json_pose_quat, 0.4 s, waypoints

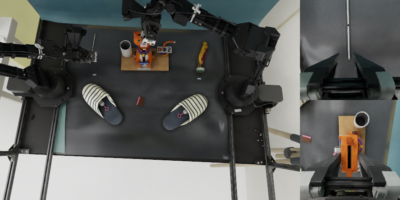R 174 13 240, -2 34 -94, 100 3 -1, 32. L 155 307 60, 41 -3 -91, -5 -100 1, 27. Camera -269 -23 943, 23 0 -97, 4 -100 1
{"right": {"position": [0.174, 0.013, 0.240], "rotation": [0.128, -0.686, -0.707, -0.115], "gripper": 0.032}, "left": {"position": [0.155, 0.307, 0.060], "rotation": [0.010, 0.977, -0.024, 0.212], "gripper": 0.027}}

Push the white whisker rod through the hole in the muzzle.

{"right": {"position": [0.178, 0.012, 0.244], "rotation": [0.130, -0.689, -0.703, -0.122], "gripper": 0.019}}
